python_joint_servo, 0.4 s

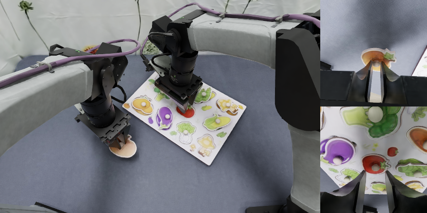R joints 34 125 95 -61 -2 -11, 312 -44 32, -2 2 -100, 71 -70 -3, 32. L joints -21 86 52 -56 0 -66, 199 140 59, 0 0 -100, 70 -71 0, 13. Camera -8 72 584, 50 -7 -86, -7 -100 4
right.servo_j([0.589, 2.175, 1.652, -1.061, -0.027, -0.199])
right.gripper.move(0.032)
left.servo_j([-0.367, 1.506, 0.914, -0.979, -0.003, -1.146])
left.gripper.move(0.013)

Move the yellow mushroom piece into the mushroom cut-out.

right.servo_j([0.490, 2.041, 1.559, -1.086, -0.017, -0.326])
right.gripper.move(0.034)
left.gripper.move(0.000)
